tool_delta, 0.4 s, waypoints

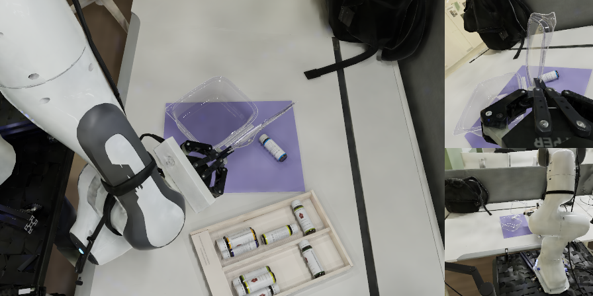R 6 756 456, 67 28 69, 55 44 -71, 3. Camera 878, 0 85 53, 100 0 0

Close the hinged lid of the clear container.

R495467491492502458497
